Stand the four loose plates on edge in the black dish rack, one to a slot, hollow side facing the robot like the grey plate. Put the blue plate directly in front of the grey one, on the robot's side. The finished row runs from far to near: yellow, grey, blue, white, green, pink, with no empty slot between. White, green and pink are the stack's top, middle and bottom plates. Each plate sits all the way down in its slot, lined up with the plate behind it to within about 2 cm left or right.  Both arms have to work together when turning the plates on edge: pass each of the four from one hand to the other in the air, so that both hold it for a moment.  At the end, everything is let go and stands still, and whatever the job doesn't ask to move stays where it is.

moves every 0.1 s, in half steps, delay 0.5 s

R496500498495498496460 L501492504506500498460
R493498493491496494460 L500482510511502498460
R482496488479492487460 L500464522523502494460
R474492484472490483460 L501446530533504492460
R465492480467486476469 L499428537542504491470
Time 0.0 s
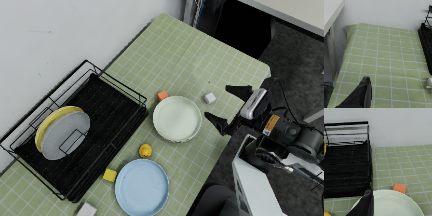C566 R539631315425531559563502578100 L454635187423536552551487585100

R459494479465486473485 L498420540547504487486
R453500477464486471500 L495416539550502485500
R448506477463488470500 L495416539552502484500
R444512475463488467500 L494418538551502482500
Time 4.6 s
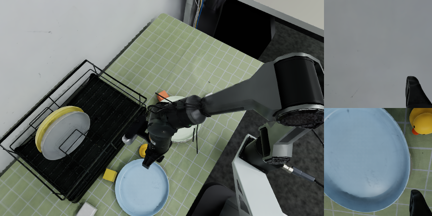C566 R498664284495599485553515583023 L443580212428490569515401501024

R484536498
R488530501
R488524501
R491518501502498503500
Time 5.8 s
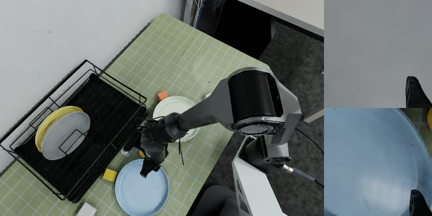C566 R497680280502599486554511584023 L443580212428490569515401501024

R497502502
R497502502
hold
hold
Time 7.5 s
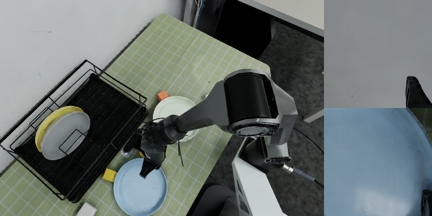C566 R496682280500599487553511584004 L443580212428490569515401501024

R492420506501498504497 L497494546521512474500
R480404516505492514497 L499494552523512470500
R474402525507488522497 L499494552523512470500
R473408531510488522497 L501492548519510475500
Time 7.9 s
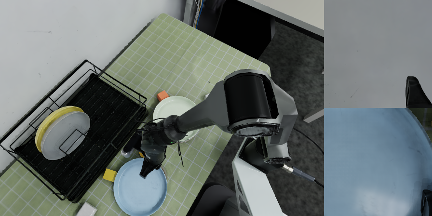C566 R497682280500599488554510584004 L443579212429490569514401500023

R473410538512488525497 L500496546520508472500
R473408542515486526497 L503496547518508473500
R475406546516486528497 L501498548519508470500
R478406549519488528497 L503500551519508470500
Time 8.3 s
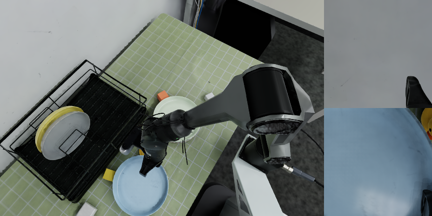C566 R497672281499599489552510585004 L443578219432492573501400490023

R480408552522488529497 L505502554519508470500
R481412554521490527497 L508502550517508472500
R483414557524490528497 L509504552516508470500
R486412558524490528497 L512504557516506467500
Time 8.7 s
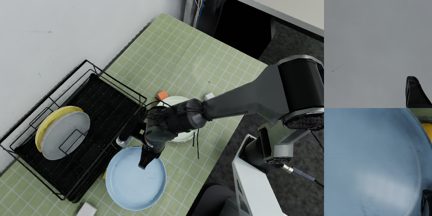C566 R494659286488599496546510589004 L443577227435495576486403482023

R485418553522492526497 L513506554516506470500
R489418556525492526497 L515510555515506468500
R489416558527492530497 L517516561515506465500
R490424553525492526497 L516510552515506468500
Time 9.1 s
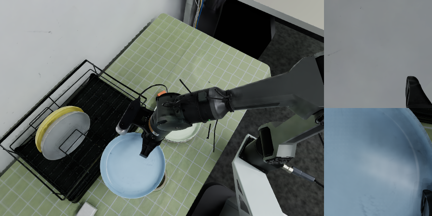C566 R492647294476597505540505592004 L444577236438498579470408475023

R488422554526492528497 L521514556514504467500
R490418557529492529497 L525516562514506464500
R489428548526492528497 L524516554511504471500
R492424549529492529497 L528522556512504468500
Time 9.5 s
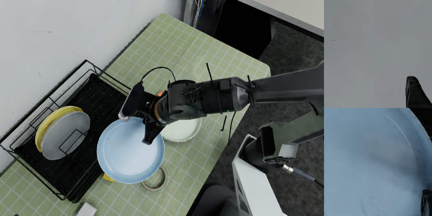C566 R492637302465592516536498593004 L447580246442503581454416471023

R493420551532490529497 L533524562512504465500
R493428543527492525497 L529520553510502469500
R494426541527492525497 L534524554509502467500
R495424539530490526497 L538526556508502466500
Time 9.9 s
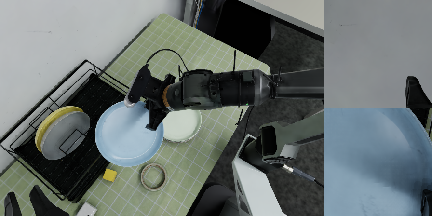C566 R492627311455585527534488593004 L450582256445508583439428467023

R496430534527490523497 L536524550509502467500
R495428532528488524497 L542530551508502466500
R496428529530486523497 L546534553508502466500
R498430526529486521497 L545532552506500467500
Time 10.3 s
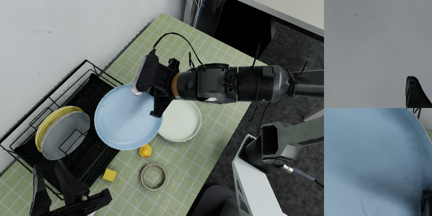C566 R492619319446575537533478592004 L456585265449512585428440465023

R498434518528486520497 L542532544506500469500
R497440514527488518497 L539526536505500475500
R497446509524488518497 L532524529504500478500
R498450508518490516497 L528520524504500481500
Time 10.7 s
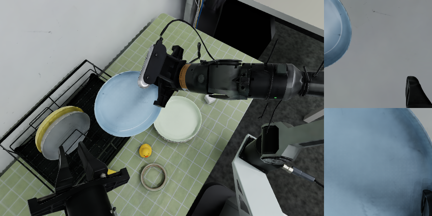C566 R492612324438565544531469590004 L462590274453518586418455465023

R496454505515492514497 L521516517503498483500
R497456502513492513497 L517512515503498486500
R498458501513490513497 L515510512502498489500
R500460500513490513497 L514510510502498489500
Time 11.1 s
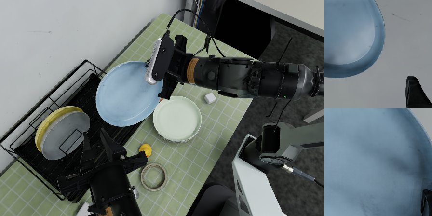C566 R493606328431554549528458586004 L469595281457523587412468465023

R500460500513490513497 L514510510500498490500
R497462499512492511497 L511508509502500492500
R499462498512492511497 L508506504501500494500
R499462498512492511497 L504504502
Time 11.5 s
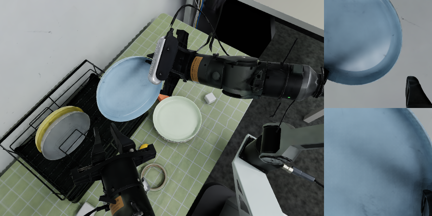C566 R493603329428549550526453584004 L473597284458525587410475464023

R499464498508494512497 L504502502
R498468497505496511497 L504502502
R498472497502496511497 L504502502
R499474496501496509497
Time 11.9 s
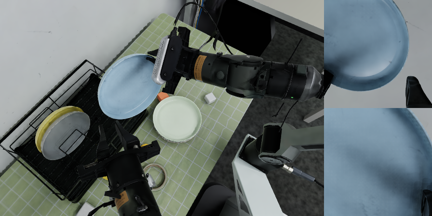C566 R493601330425544550524448582004 L475599286459527587409478464023

R499474496503496508497
R499474496501498509497
R498476497501498509497
R497482499502498506497
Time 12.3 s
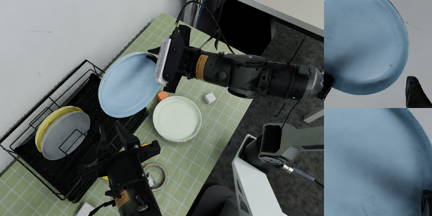C566 R493599330424542550523446581004 L475599286459527587409479464023

R497488499
R498492501
R498494501
hold
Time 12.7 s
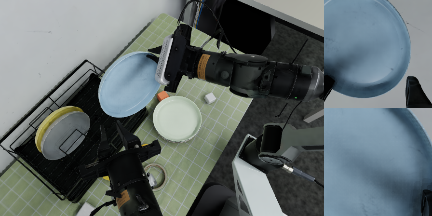C566 R494598329423540549523446581004 L475599286459527587409480463023

hold
hold
hold
hold
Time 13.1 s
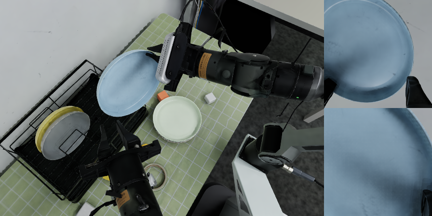C566 R493597329422538549524446581004 L475599286459527587409480464023

L492502513
L484502526499502498500
L474506544498504497500
L467508551498506497500
L469510550498506497500
L473512542498506497500
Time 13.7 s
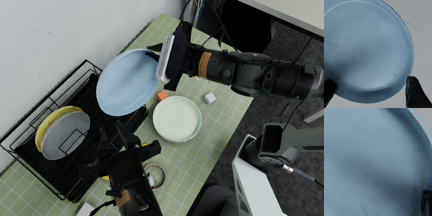C566 R493596329421538549524446580004 L475599286459527587409480464023

L480510535
L483510528
L487508523
L487506516
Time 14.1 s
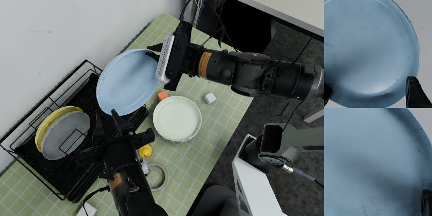C566 R493596329421538549524446580004 L472599293461527588408481465023

L490504514
L490506514
L488506515
L488506515
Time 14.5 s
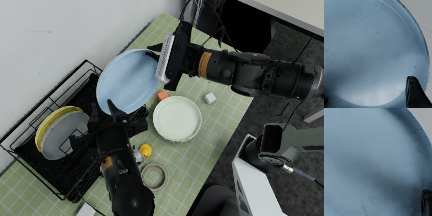C566 R493596329421538549524446580004 L469601299463528589408481467023

L490506507
L492504503
L494502499
L494502499
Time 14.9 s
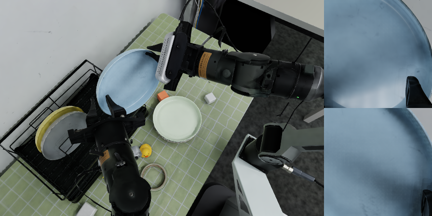C566 R493596329421538549524446580004 L468602302463527589408480467023

L496502498
L496500498
L496500498501500497477
L497500499499500498477
